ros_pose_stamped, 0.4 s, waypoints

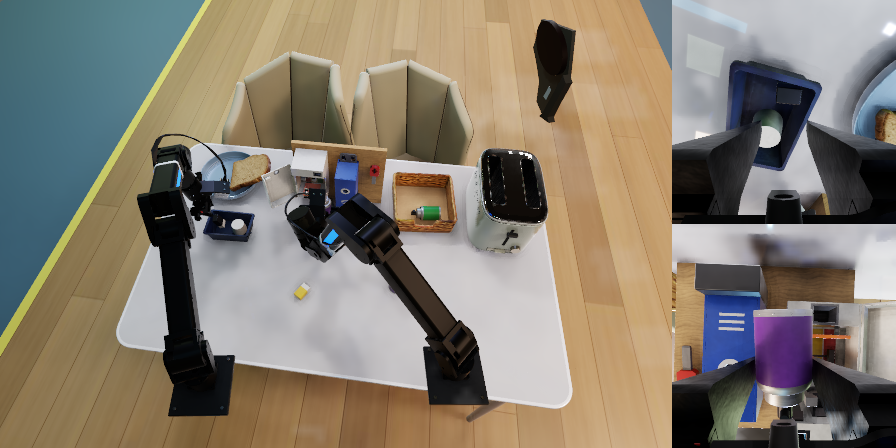R 491 3 135, 91 -17 -38, 17 98 -3, 47. L 518 356 105, 2 -17 -99, 99 10 0, 38. Camera -191 -28 1101, 54 0 -84, -4 -100 -3
right_pose: {position: {x: 0.4912, y: 0.0034, z: 0.1353}, orientation: {x: 0.063, y: 0.829, z: -0.063, w: 0.552}}
right_gripper: {position: 0.0468}
left_pose: {position: {x: 0.5176, y: 0.3559, z: 0.1045}, orientation: {x: 0.668, y: 0.740, z: -0.055, w: 0.065}}
left_gripper: {position: 0.0378}

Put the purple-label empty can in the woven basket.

right_pose: {position: {x: 0.4783, y: -0.1403, z: 0.1321}, orientation: {x: 0.062, y: 0.903, z: -0.033, w: 0.424}}
right_gripper: {position: 0.0021}
left_pose: {position: {x: 0.5178, y: 0.3559, z: 0.1044}, orientation: {x: 0.668, y: 0.739, z: -0.056, w: 0.064}}
left_gripper: {position: 0.0387}
